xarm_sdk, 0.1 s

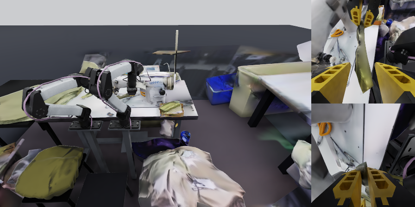R 163 -175 155, 21 12 -97, -97 -9 -23, 11. L 129 -43 163, 22 -71 -67, -97 -22 -7, 53. Camera -680 -323 712, 79 -2 -61, -2 -100 0
right.set_servo_cartesian([163.4, -175.3, 154.7, -166.9, 5.6, -83.1])
right.set_gripper_position(95)
left.set_servo_cartesian([129.0, -42.9, 163.4, -173.7, -47.8, -81.6])
left.set_gripper_position(473)

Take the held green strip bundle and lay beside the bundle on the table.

right.set_servo_cartesian([157.0, -161.5, 152.5, -167.0, 5.6, -85.1])
right.set_gripper_position(31)
left.set_servo_cartesian([141.7, -56.0, 164.3, -169.2, -49.7, -83.7])
left.set_gripper_position(483)
